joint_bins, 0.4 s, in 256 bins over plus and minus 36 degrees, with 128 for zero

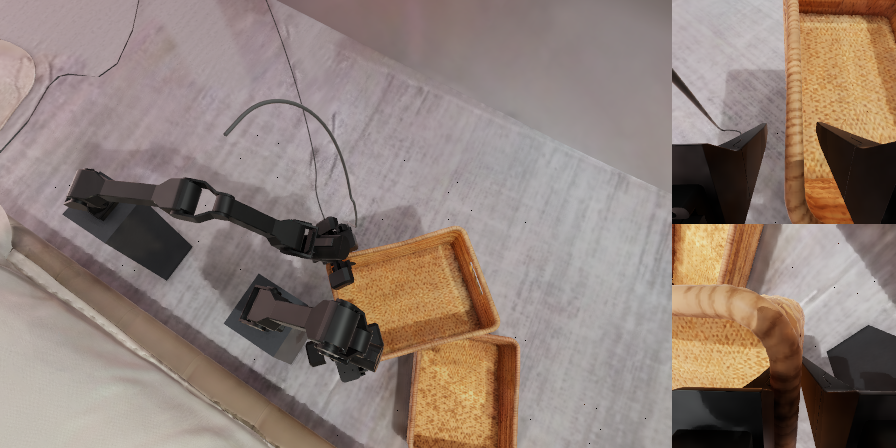R joints -79 127 20 26 -6 54, 55 -449 289, 13 -14 -98, -72 67 -19, 9. L joints -70 165 121 -10 -12 -24, 255 -325 309, 40 -46 -80, -68 -73 8, 45. Camera -41 -469 1539, 27 17 -95, 54 -84 0

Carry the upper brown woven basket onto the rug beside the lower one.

128 128 128 128 128 128 0 128 134 137 125 128 128 128
